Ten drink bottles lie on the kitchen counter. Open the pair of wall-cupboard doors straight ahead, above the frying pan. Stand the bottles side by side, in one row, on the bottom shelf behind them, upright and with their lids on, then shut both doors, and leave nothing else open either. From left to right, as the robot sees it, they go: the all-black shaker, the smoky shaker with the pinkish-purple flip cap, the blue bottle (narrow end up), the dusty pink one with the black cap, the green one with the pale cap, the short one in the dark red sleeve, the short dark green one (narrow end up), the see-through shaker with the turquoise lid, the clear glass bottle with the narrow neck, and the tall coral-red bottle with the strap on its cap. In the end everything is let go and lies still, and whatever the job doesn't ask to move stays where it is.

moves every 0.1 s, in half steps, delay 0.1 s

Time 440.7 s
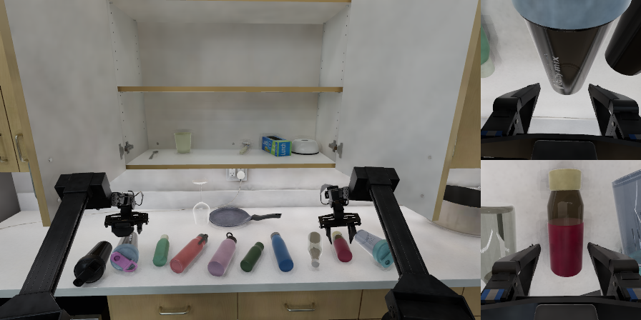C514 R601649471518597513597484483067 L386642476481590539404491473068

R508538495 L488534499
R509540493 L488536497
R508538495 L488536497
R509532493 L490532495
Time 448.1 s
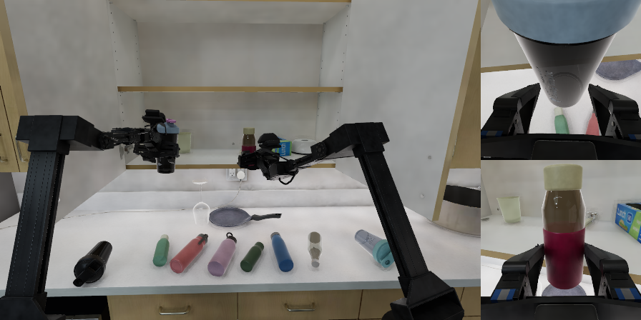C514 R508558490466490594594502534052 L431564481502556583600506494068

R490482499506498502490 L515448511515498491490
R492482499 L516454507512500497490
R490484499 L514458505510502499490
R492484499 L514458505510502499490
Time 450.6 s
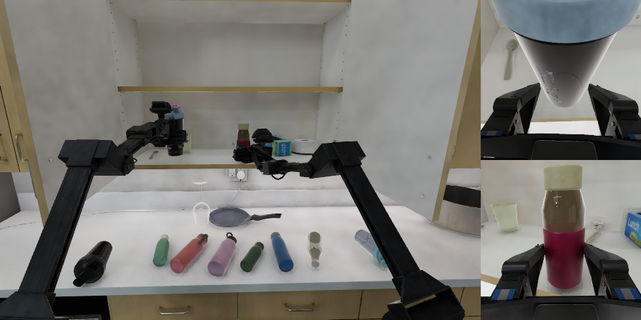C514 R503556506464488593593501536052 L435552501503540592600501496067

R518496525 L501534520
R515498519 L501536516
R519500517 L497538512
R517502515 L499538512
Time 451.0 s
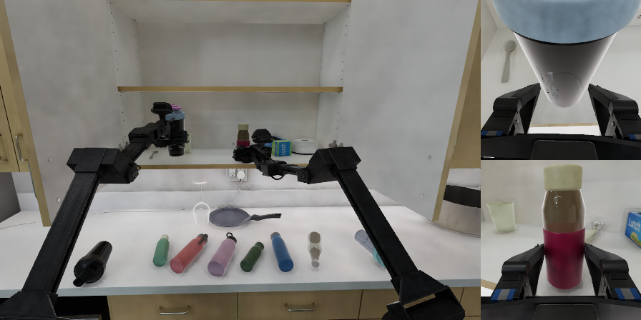C514 R503557509464489593593501536052 L435553504503540592600501496067

R519504515 L499540512
R519506511 L499542510
R519504509 L499546508
R520500507 L500542506
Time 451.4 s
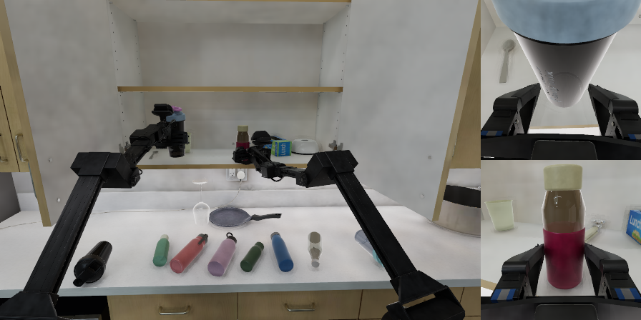C514 R503559511464489593593501536052 L435555505503540592600501496067

R520502507 L500540504
R518500505 L500542504494500502490
R520502507 L500540502494500502490
R518502505 L500538502494500500490
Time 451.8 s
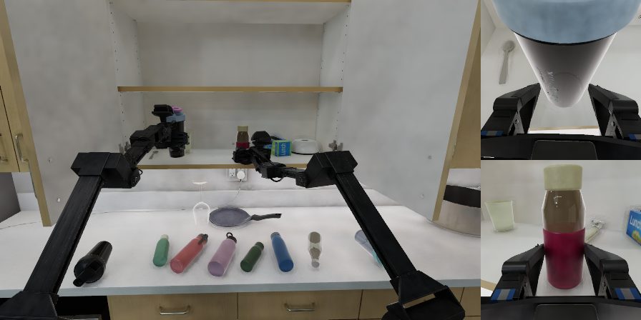C514 R503559511464488593593501536052 L435555506503539592600502496067

R520500505 L498536502494500500490
R518500505 L500526502
R516500505 L500522502
R508500503 L496514502
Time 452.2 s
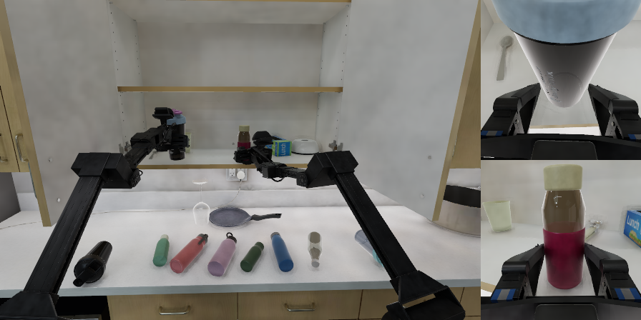C514 R505559511465488593594501535052 L435558506503541591600501496067

L498508500
hold
hold
L500492500
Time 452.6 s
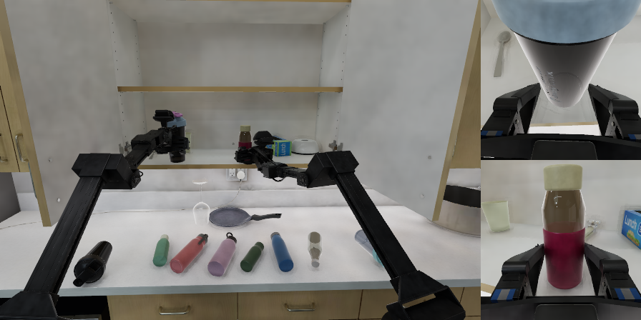C514 R505559512465488593594502535052 L436560506503542591600501496067

L500496500
L500496500
L500494500
hold
L500494500
hold
hold
L500494500
L500496500
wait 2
R498498498500500500514 L500500500500500502514
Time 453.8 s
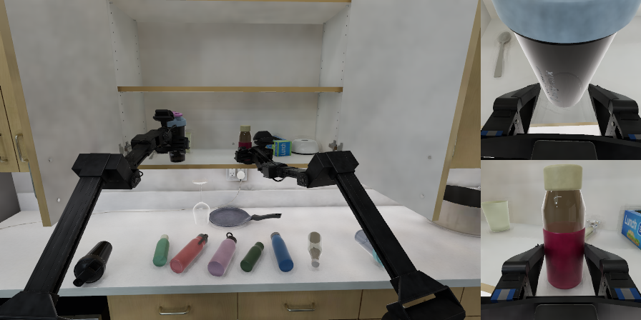C514 R505559512465488593594502535052 L436560506503542591600501496067

R498498498500500500507
hold
hold
hold
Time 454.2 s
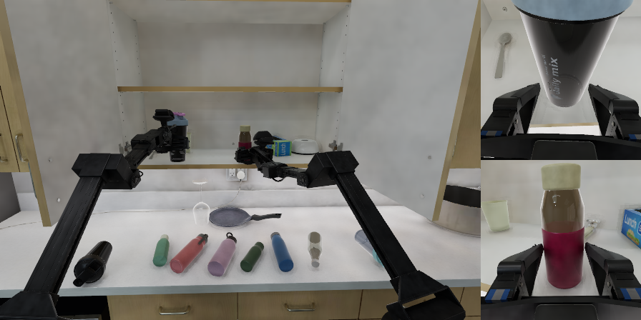C514 R505559512466489593594502535059 L436560506503542591600502496068

hold
hold
R500496500
R503496490
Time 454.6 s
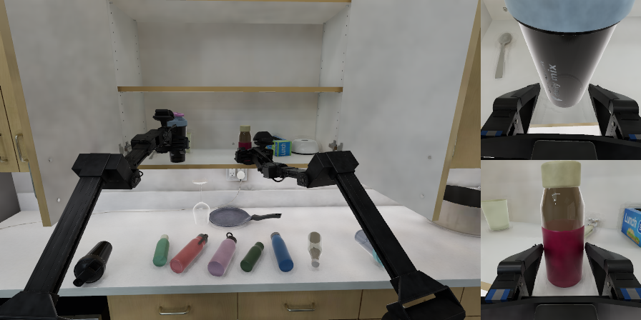C514 R505560512466489593594502535059 L435560506503542591600502496068

R505494480
R512486467
R515480455
R521482439502500498500 L500502498
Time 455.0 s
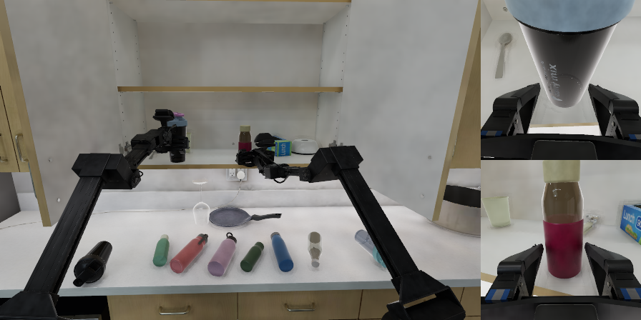C514 R507560507465490593594502535059 L435560506503542591600502496068

R525488428 L500500494
R520490445500500498500 L500502494
R520506453497502484500 L499488488
R519528455494504467500 L499478486
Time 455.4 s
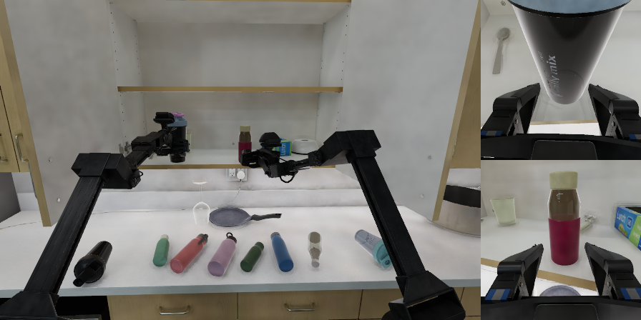C514 R510559497465490593594499535059 L435563506503543590600502496068

R521534461493504459500 L499476480
R516544469491502457500 L500480476
R516544477489502457500 L498480468
R517546481489502457500 L499480462
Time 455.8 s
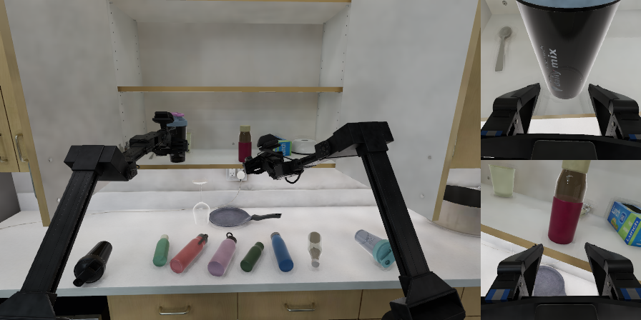C514 R513565491465502594591477534059 L435562503503543590600502496068

R521548486489500459500 L500480452
R519546485489498459500 L500482444
R523550488489498457500 L497502438494498498500
R527550490489498457500 L495524433488498497500
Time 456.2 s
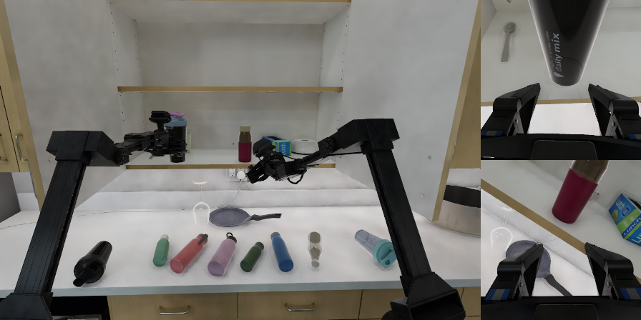C514 R515572487467516593581454537059 L435561495503543590600502496068

R529550490489498459500 L492548441478496496500
R529548490489496459500 L490564451474494496500
R529548490487496459500 L489572459470494496500
R529548492487494459500 L489574463470494498500
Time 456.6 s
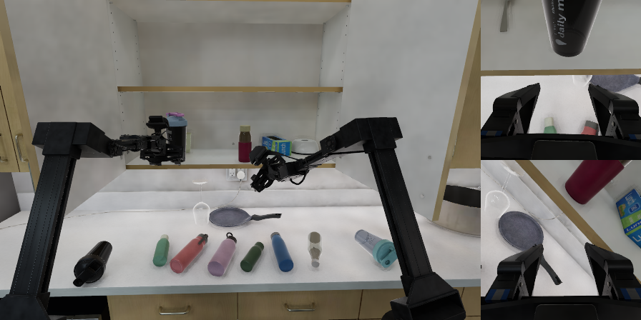C514 R519580485470530591564436542059 L434569486502554584600500498068

R531550490487494461500 L486576467470494498500
R533550490487492461500 L484588469468494498500
R535550491487492461500 L482600471466492497500
R535550491487490461500 L482606471464492497500
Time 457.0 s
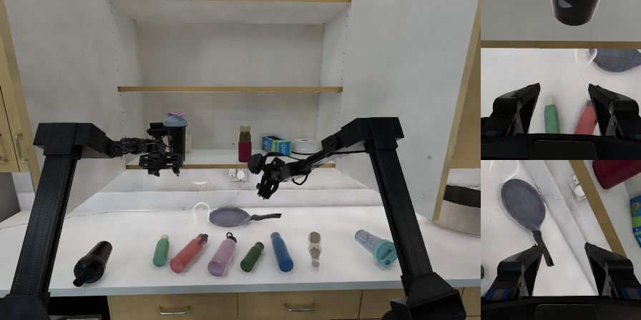C514 R523588483474542587542424550059 L433580481500567575600499500068

R537552491487488461500 L482602473466492495500
R537554491485488461500 L482596473466492495500
R537558489485486459500 L482592473468490498500
R539560491485484461500 L484592473468490498500
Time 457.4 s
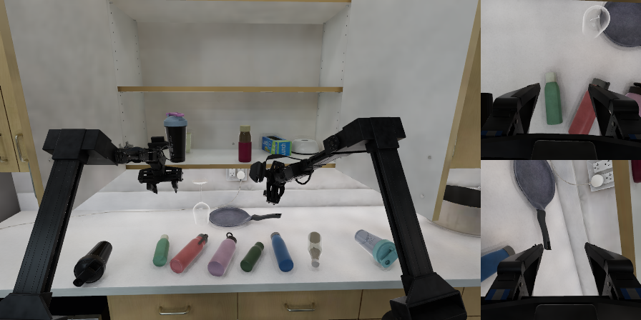C514 R528594481479553582518420557059 L431595477499580560600498504068

R541564491483484463500 L484590473468492498500
R543568491480486466500 L482590471468492498500
R543572489480486466500 L480584470470492498500
R543570491480484466500 L482582471472492498500
